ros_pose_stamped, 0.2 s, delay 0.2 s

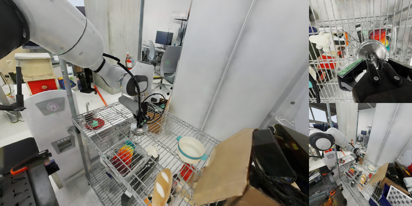R 749 89 47, 0 -1 -100, -1 100 -1, 17. Camera 374 -325 512, 66 57 -49, 70 -70 12
pose: {position: {x: 0.7487, y: 0.0891, z: 0.0471}, orientation: {x: 0.004, y: -1.000, z: 0.003, w: 0.002}}
gripper: {position: 0.0171}

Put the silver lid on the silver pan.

pose: {position: {x: 0.7475, y: 0.0877, z: 0.0445}, orientation: {x: 0.000, y: -1.000, z: 0.001, w: 0.005}}
gripper: {position: 0.0375}
